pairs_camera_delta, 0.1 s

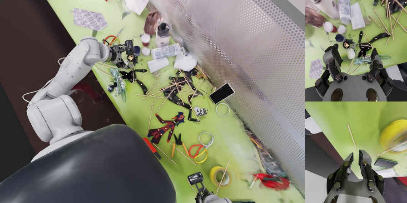R 248 475 836, -1 26 97, 94 -32 10, 15. L -142 -238 922, 54 -6 84, 17 99 -4, 89. Camera 1028, 0 -25 -97

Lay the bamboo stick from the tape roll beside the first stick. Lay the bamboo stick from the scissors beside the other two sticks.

R: position x=+10 y=-11 z=-19 rotation rx=+0.2 ry=+1.7 rz=+5.1 grip=+1 | L: position x=-22 y=-23 z=+18 rotation rx=+1.7 ry=-5.5 rz=+3.1 grip=-9
